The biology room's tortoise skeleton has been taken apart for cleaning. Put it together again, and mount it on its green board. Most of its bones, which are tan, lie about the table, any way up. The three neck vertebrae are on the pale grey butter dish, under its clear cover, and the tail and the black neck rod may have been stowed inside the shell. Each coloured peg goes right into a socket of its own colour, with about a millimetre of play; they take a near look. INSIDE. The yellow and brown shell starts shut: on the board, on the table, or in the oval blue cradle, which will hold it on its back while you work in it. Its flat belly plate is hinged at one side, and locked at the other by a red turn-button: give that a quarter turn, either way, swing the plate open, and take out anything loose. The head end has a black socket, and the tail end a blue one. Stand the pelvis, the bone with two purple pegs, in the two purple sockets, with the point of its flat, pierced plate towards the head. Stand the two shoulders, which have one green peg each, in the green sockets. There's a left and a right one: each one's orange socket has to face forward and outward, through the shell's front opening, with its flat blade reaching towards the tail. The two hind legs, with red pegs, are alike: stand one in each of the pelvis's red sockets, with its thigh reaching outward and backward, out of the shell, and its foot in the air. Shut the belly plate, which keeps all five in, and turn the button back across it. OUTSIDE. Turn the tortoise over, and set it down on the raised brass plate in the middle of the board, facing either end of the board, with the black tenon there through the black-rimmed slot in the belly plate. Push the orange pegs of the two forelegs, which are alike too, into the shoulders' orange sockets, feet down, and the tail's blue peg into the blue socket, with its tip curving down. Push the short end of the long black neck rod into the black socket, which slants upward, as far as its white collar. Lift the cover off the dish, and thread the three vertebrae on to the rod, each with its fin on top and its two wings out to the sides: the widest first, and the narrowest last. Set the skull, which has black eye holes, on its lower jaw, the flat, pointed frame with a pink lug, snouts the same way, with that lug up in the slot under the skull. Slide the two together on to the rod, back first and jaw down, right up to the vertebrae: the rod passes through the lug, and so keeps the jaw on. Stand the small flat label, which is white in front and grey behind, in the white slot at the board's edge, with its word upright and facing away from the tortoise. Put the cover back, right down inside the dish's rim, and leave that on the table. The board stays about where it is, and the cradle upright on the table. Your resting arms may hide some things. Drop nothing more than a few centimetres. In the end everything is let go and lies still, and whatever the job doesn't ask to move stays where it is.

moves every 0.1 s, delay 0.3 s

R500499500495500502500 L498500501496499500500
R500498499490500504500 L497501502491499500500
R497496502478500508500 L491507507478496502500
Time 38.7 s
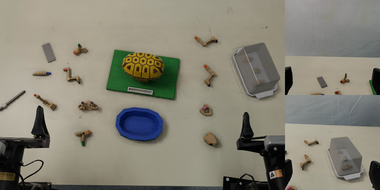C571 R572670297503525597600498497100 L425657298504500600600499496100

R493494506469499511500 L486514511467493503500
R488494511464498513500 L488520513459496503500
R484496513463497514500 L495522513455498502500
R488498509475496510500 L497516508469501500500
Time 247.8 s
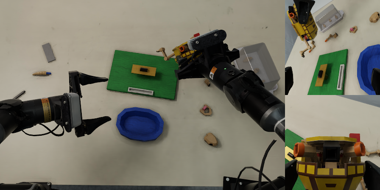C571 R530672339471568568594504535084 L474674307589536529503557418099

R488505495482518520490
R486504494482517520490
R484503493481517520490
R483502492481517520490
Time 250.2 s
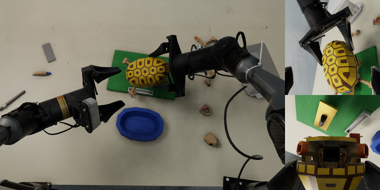C571 R503688334426566512510529405084 L484673316586525545503585447099

R494508515484510518490 L499540504517493532500
R495508509489505514490 L496540499514496532500
R495502502494501510490 L496531496508498525500
R495496498497498507490 L496522495505499518500
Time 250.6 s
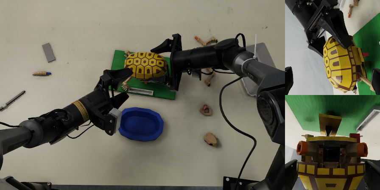C571 R502693341417555514488508401084 L487682321573532561481595473099

R494493497498497506490 L498513496502499510500
R495494496498497506490 L499507497500500505500
R495494496498497506490 L500504498
R495494495498497505490 L500503497
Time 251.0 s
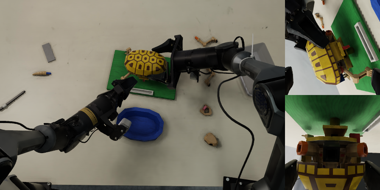C571 R502696343415551516482502402084 L486691320562542567458589483099

R496494496499497505490 L501503498
R497495498499498503490 L501502498
R498497499 L501502498
L501501498
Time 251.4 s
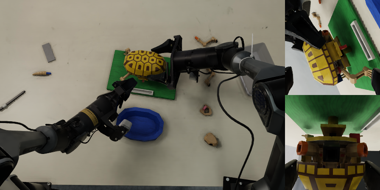C571 R501696342414549514484500401084 L485692320560543567456588483099

hold
hold
hold
hold
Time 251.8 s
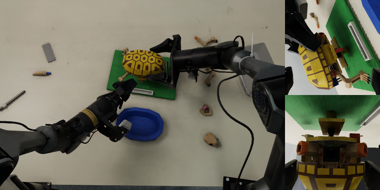C571 R501694342413547513485500401084 L485693320560545567455587482099

R500503500501502498490
R499506500502503496490
R499505500502503496490
R500504500502502497490
hold
R499499498
R499501498
R499502498
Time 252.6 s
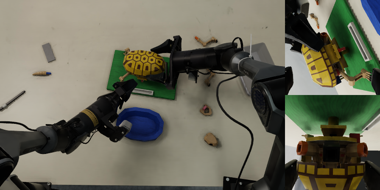C571 R501696343414549516482500402084 L485693319560545566455587482099

R499503499
R499503499
R500506499
R500509499
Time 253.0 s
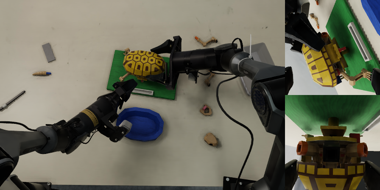C571 R501697343415549516482501402084 L485693319560545566455587482099

R500511499
R500512498
R500510498
R501508498
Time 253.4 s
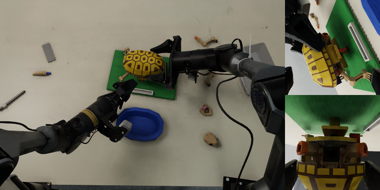C571 R501697343414549517482502402084 L485693319560545566455587482099

R501507499
R501506499
R501506499
R501506499
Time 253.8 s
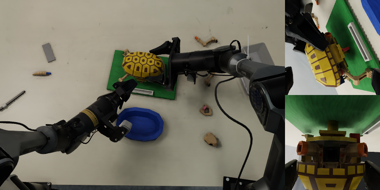C571 R500698342414549516483502402084 L485693319560545566455587482099

R501505499
R501505499
R501505499
R501504500
R501504500
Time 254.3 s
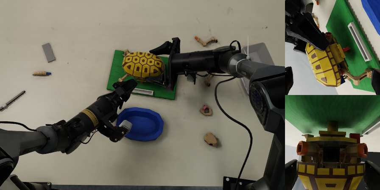C571 R500698342414549516483502402084 L485693319560544566455587482099

R501504500
R501504500
R501504500
R501504500
R501503500
R501503500
R501503500
R501503500
R500503500
R500503500
R501502500
R501502500
R501502500
R501502500
R501502500
R501502500
hold
hold
R501503499
R501505498
R501505498
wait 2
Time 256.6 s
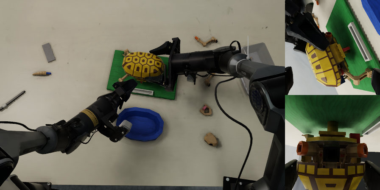C571 R500698342414549516482502402084 L485693319560544566455587482099

hold
R500500499500499500516
R500500499500499500516
R500499499500499501512
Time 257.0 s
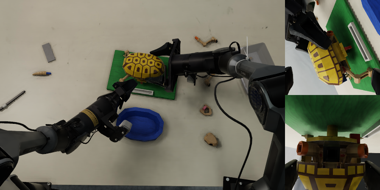C571 R501700342415549517482502402084 L485693319560544566455587482099

R499492499
R498490499
R498490499
R507487498
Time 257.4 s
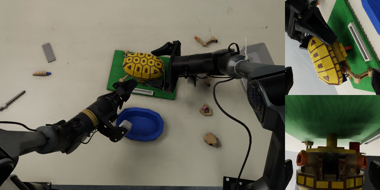C571 R501703342416551517481501402099 L485693319560544566455587482099

R516484498501500501500
R521484498
R522486497
R514490497
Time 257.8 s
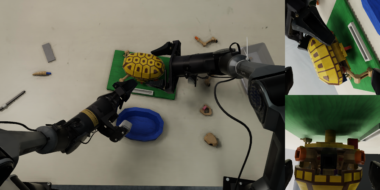C571 R502701342415550516483502402099 L485693319560544566455587482099

R506494497
R501496499
R500497499
R500497499
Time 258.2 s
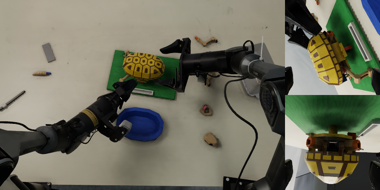C571 R508697341415549517482503402099 L485693319560544566455587482099

R500497500
R500498500
hold
hold
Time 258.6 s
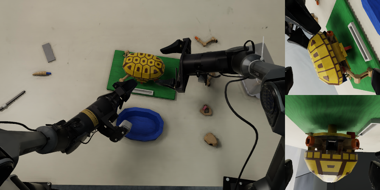C571 R508697341415549516483502402099 L485693319560544566455587482099

hold
R503497497503498498500
R506494493506495496500
R514487485515488490500
R521482478522481485500
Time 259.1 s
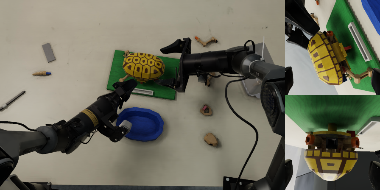C571 R508696341415549516482502402099 L485693319560544566455587482099

R530481473528476480500 L505497503497499498495
R535482471531473477500 L510495506494498496495
R540486471531473475500 L523488512486494491472
R543488472531473474500 L532483517479490486474
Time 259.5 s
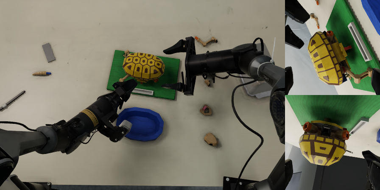C571 R513691335418555513497519402099 L485693319560545566455587482098

R547490474530473472500 L537484518472486481486
R550491476529473471500 L536488516467482478500
R554491479528474469500 L534497513465480477500
R556491480527474468500 L532506511464479478500
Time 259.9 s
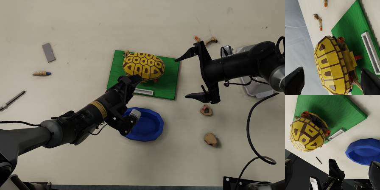C571 R525684325430571511534545417099 L493689323560548564466588466070

R559490481526475466500 L539515512465480482489
R561489482525475465500 L547518513466482486489
R562487483523476463500 L558524512474491497494
R563485484521477462500 L564528510481499506500
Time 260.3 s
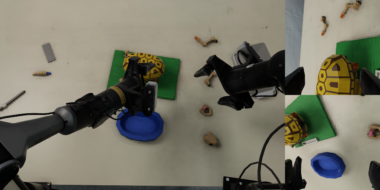C571 R542680317452586517570549448099 L505686328560555558500573432067

R557484487518481465500 L562530505481498507489
R551483490515484469500 L558531499476493503489
R537486496511488477500 L544527495471482495494
R526489499509492483500 L533523494470474491500
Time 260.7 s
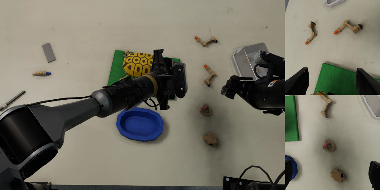C571 R562676309481594529594525478099 L524692332557566549511552416057

R514494503506495491500 L523519494471470490500
R507496505504497495500 L519516495472469490500
R503497507504498497500 L513512496479476493500
R502497507504498498500 L509510497485482495500
